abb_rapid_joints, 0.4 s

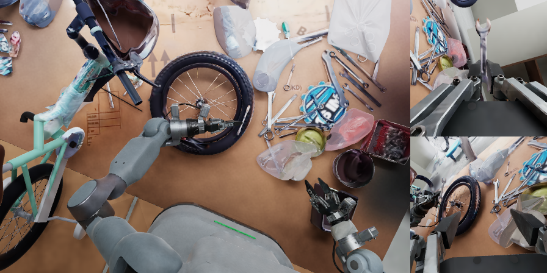R joints -81 15 -16 109 83 19 -15, 309 -179 255, 62 65 -43, 34 -72 -60, 77. L joints 65 -50 -1 -67 -80 25 60, 400 133 237, 47 -88 0, -26 -14 96, 9. Camera 265 207 1304, 4 2 -100, 38 -92 0
T_ROB_R: MoveAbsJ [-81.0,15.3,-15.7,109.5,83.1,18.6,-15.4], vmax, fine, tool0;
T_ROB_R: g_MoveTo 77.1;
T_ROB_L: MoveAbsJ [64.9,-50.3,-0.6,-67.3,-80.3,24.6,60.1], vmax, fine, tool0;
T_ROB_L: g_MoveTo 8.7;

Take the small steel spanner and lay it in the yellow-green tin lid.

T_ROB_R: MoveAbsJ [-63.4,37.8,-13.8,91.8,84.8,-11.6,-34.5], vmax, fine, tool0;
T_ROB_R: g_MoveTo 28.4;
T_ROB_L: MoveAbsJ [60.0,-57.7,2.1,-58.2,-80.0,24.7,67.4], vmax, fine, tool0;
T_ROB_L: g_MoveTo 0.0;
